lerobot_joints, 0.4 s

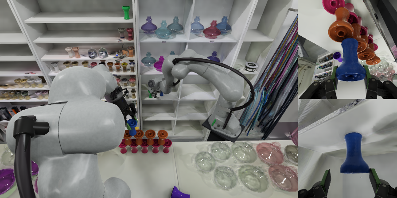R joints 19 68 -26 -91 -55 150 -46, 664 -637 85, 19 -72 -67, 96 26 -1, 79. L joints 16 1 -56 -123 -26 100 -41, 267 110 460, -53 -11 -84, 19 -98 1, 54. Camera -206 473 1136, 53 -55 -65, -72 -69 0
{"right_j1.pos": 19.3, "right_j2.pos": 67.7, "right_j3.pos": -26.3, "right_j4.pos": -90.7, "right_j5.pos": -54.6, "right_j6.pos": 149.8, "right_j7.pos": -45.8, "right_grip.pos": 91, "left_j1.pos": 15.6, "left_j2.pos": 0.9, "left_j3.pos": -55.9, "left_j4.pos": -122.9, "left_j5.pos": -25.5, "left_j6.pos": 100.1, "left_j7.pos": -40.6, "left_grip.pos": 61}

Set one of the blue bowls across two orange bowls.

{"right_j1.pos": 19.1, "right_j2.pos": 70.6, "right_j3.pos": -27.2, "right_j4.pos": -87.6, "right_j5.pos": -54.8, "right_j6.pos": 150.8, "right_j7.pos": -46.0, "right_grip.pos": 91, "left_j1.pos": 15.6, "left_j2.pos": 0.4, "left_j3.pos": -56.1, "left_j4.pos": -123.8, "left_j5.pos": -25.7, "left_j6.pos": 101.1, "left_j7.pos": -40.8, "left_grip.pos": 16}
